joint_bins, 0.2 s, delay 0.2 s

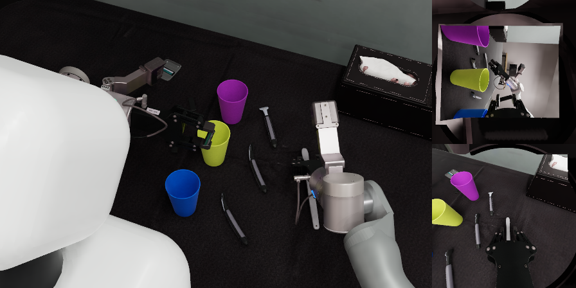R joints 32 47 -51 -97 60 34 -16, 535 -148 43, 68 33 -65, 43 -90 0, 26. L joints -72 45 107 -79 -147 38 -32, 443 30 145, 15 -98 -13, 12 -12 99, 39. Camera -115 -229 938, 55 24 -80, 39 -92 0

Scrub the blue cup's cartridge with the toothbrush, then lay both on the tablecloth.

126 125 125 135 124 122 131 95 128 128 128 128 128 128 128 0
